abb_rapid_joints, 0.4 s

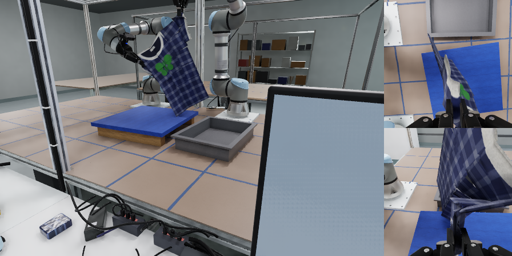R joints 82 -96 105 -75 -36 -119, 421 -79 362, -11 83 -54, 99 13 0, 12. L joints -99 -95 -44 -131 87 -97, 407 161 605, 0 -6 -100, 100 -5 0, 12. Camera 1451 774 411, -84 -44 -31, -46 89 0
T_ROB_R: MoveAbsJ [82.5,-96.1,105.2,-75.0,-35.9,-119.3], vmax, fine, tool0;
T_ROB_R: g_MoveTo 12.2;
T_ROB_L: MoveAbsJ [-99.0,-94.6,-43.8,-130.8,87.2,-96.6], vmax, fine, tool0;
T_ROB_L: g_MoveTo 11.6;

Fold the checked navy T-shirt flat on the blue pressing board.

T_ROB_R: MoveAbsJ [81.6,-98.1,100.7,-73.1,-42.8,-115.6], vmax, fine, tool0;
T_ROB_R: g_MoveTo 0.3;
T_ROB_L: MoveAbsJ [-98.4,-93.1,-46.1,-130.0,86.4,-97.1], vmax, fine, tool0;
T_ROB_L: g_MoveTo 0.0;
